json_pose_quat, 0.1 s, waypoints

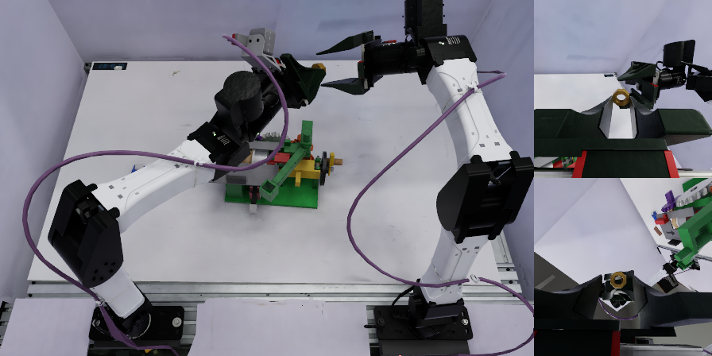R 422 -98 353, 28 87 -41, -64 -15 -75, 56. L 402 -69 365, 81 -58 6, -52 -66 54, 30. Camera -155 3 955, 48 2 -88, 0 -100 -2
{"right": {"position": [0.422, -0.098, 0.353], "rotation": [0.536, -0.755, 0.369, 0.076], "gripper": 0.056}, "left": {"position": [0.402, -0.069, 0.365], "rotation": [0.410, 0.687, -0.017, 0.600], "gripper": 0.030}}

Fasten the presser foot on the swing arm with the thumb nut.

{"right": {"position": [0.418, -0.090, 0.355], "rotation": [0.540, -0.754, 0.367, 0.070]}, "left": {"position": [0.400, -0.069, 0.367], "rotation": [0.407, 0.686, -0.019, 0.602], "gripper": 0.000}}
